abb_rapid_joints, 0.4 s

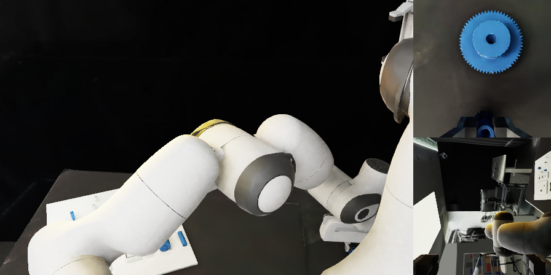R joints 7 6 -44 -95 67 32 17, 401 -310 615, -40 91 -11, 4 -10 -99, 78. L joints -54 54 -4 -83 5 136 -15, 385 -347 29, 0 3 -100, -1 -100 -3, 14. Camera -387 31 880, 84 3 -54, 4 -100 0
T_ROB_R: MoveAbsJ [7.2,5.6,-44.0,-95.1,67.2,32.4,17.4], vmax, fine, tool0;
T_ROB_R: g_MoveTo 78.0;
T_ROB_L: MoveAbsJ [-54.1,54.4,-3.6,-82.6,5.1,135.7,-14.7], vmax, fine, tool0;
T_ROB_L: g_MoveTo 13.8;

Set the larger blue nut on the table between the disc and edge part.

T_ROB_L: MoveAbsJ [-53.6,55.9,-4.0,-81.5,4.6,137.0,-14.4], vmax, fine, tool0;
T_ROB_L: g_MoveTo 0.0;
